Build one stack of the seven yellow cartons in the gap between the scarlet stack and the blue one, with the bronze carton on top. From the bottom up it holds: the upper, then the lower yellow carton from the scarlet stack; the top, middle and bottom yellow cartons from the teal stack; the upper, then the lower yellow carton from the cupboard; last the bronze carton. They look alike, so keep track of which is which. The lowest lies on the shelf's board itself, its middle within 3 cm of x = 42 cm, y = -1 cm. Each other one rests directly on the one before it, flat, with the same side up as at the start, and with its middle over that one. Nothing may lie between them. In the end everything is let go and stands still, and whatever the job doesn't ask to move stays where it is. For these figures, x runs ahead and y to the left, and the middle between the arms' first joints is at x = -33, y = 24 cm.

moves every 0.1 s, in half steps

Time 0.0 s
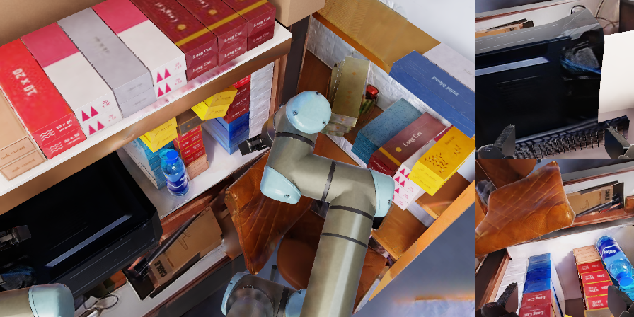C557 R514712401479589541411499455087 L375710331478588542411499455087

R488502525517500506500
R476506553534502513500
R459508585555500523500
R452508597566496529500
R453504591568490530500
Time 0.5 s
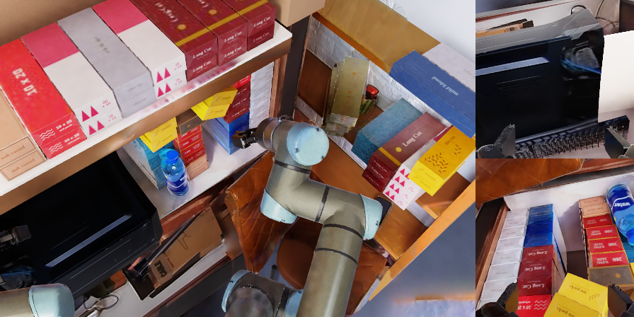C557 R507714416466564569411502454087 L375710331478588542411499455087

R456502575564486529500
R463502557555482525500
R466504545551480524500
R472504530547476518500
R475506520546474513500
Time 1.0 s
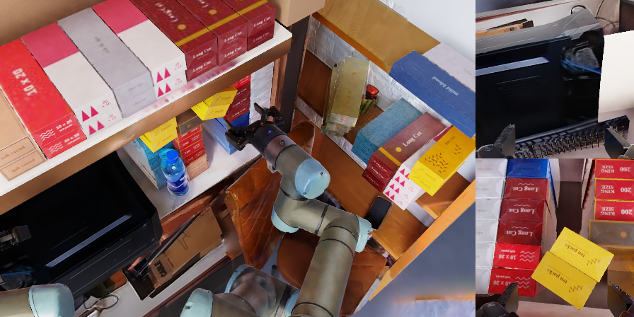C557 R499714427448526581417508444087 L375710331478588542411499455087

R484506509536476505500
R490506503527482502500
R496504500513490501500
R500502500506496502500
R500500500
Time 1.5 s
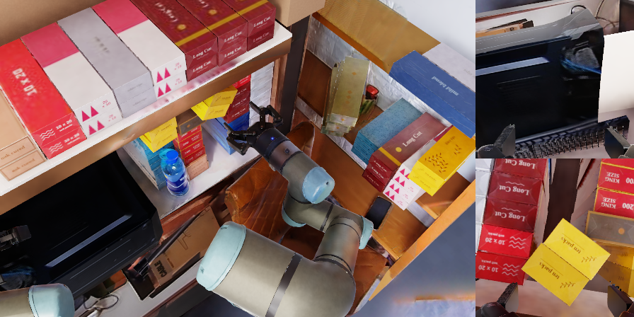C557 R497715429437509577425517437087 L375710331478588542411499455087

hold
hold
hold
hold
R498524516519500484486
R499546532537498469486
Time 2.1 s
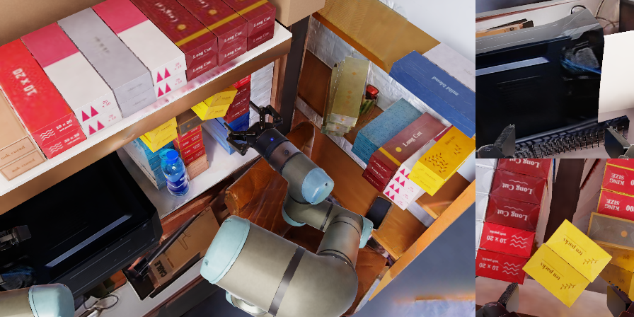C557 R497717430437507578426526438080 L375710331478588542411499455087

R496572550553498456487
R493574557558498454500
R484564558549500461500
R481548557537502469500
R469524553519502484500
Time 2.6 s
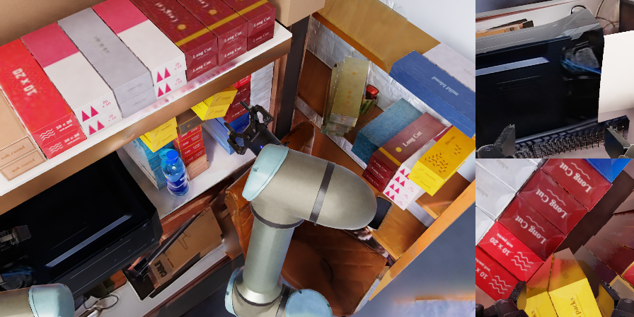C557 R494730443438497578440567455074 L375710331478588542411499455087

R463510552509500493500
R462498543
R469496537
R481490521
R493482508500500496500
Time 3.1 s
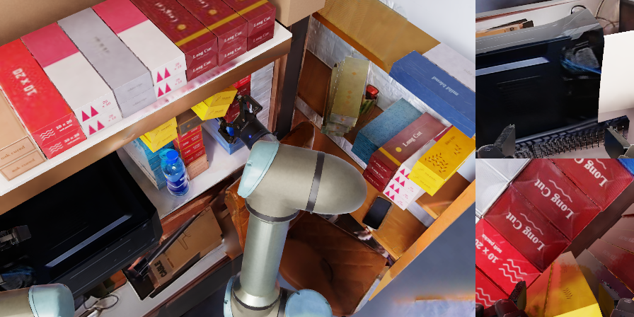C557 R487730451437496578442569457074 L375710331478588542411499455087

R499478497507502488500
R497476497514500480500
R497480497521500474500
R497478497522500470500
R497480497522502470500
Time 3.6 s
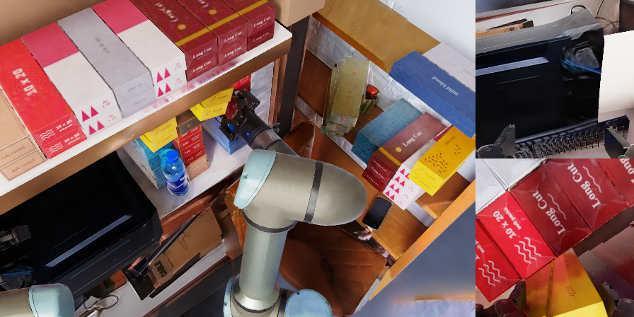C557 R486726451437498578453581465074 L375710331478588542411499455087

R496480494519502473500
R491484490518502475500
R490484488517504477500
R486488486513506482500
R486490486509506486500
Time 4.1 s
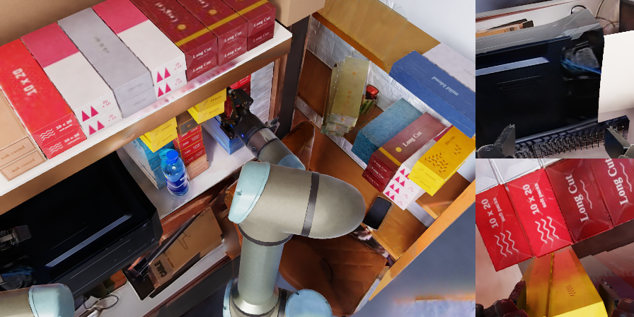C557 R484722448439499579471593479074 L375710331478588542411499455087

R482496480505508493500
R478498474503512497500
R472498468501518498500
R470498465501520498500
R475498469501518498500
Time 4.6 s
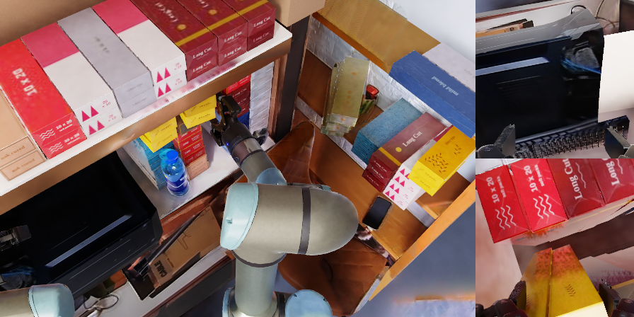C557 R479721442449500586471594484074 L375710331478588542411499455087

R482498474500514500500
R495506485502508501500
R502518494504502501500
R504516500
R502508501
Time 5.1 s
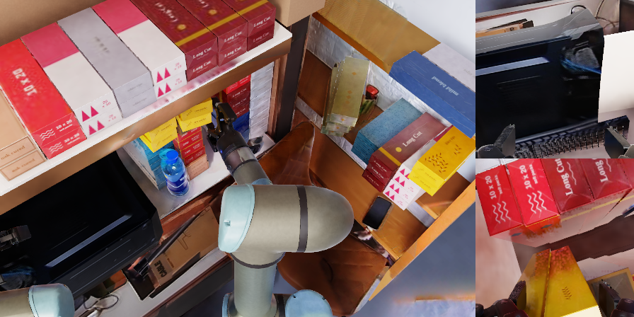C557 R477723440453498588470595487074 L375710331478588542411499455087

hold
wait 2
R511502483500500500506
R522502465500500500506
R529498451500500500506
R528498449
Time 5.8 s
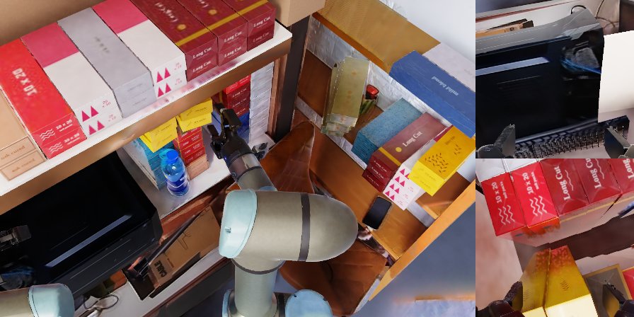C557 R481724433453498588470594486080 L375710331478588542411499455087

R518492451490500515508
R508488456478500530508
R493476457456502560507
R485468456440502578500
R477460455430506593500
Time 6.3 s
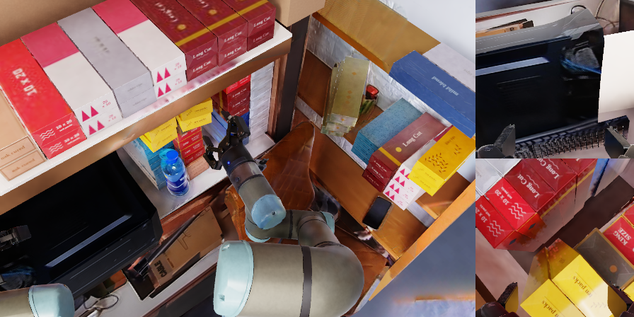C557 R481719423453506588437567462088 L375710331478588542411499455087

R475460458430508595500
R474462467434512590500
R474466473438512584500
R484478485463508548500
R494490493484502520500
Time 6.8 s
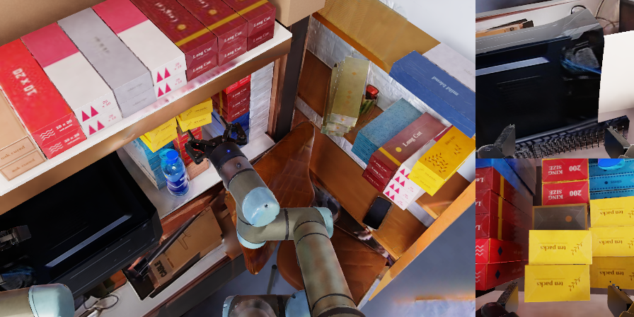C557 R476712417453518586412500452088 L375710331478588542411499455087

hold
hold
hold
hold
R491500522
R484502543502496501500
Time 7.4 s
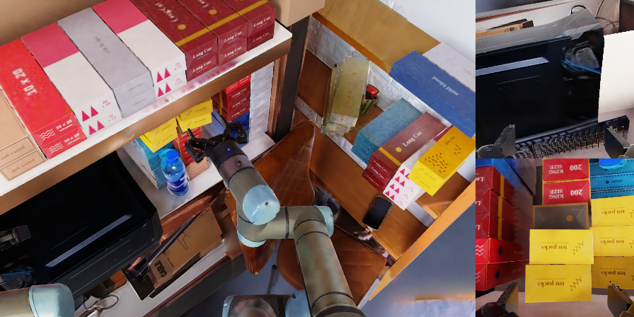C557 R476712419452518586412500452088 L375710331478588542411499455087

R475502559
R476502557500494500500
R481500544
R486500531
R487500512500502500500
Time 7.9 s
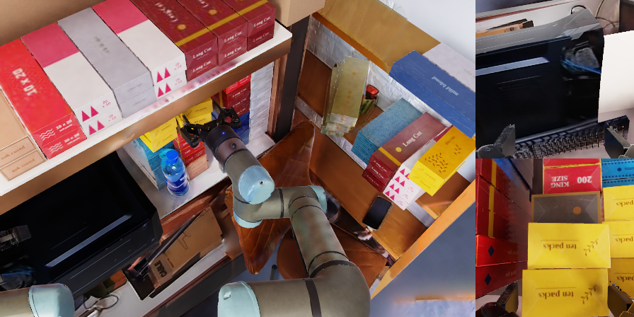C557 R471713429450518585414500450088 L375710331478588542411499455087

R486500503500504500500
R489500496500510500500
R492500499500512500500
R495500502500516500500
R494500504500516500500
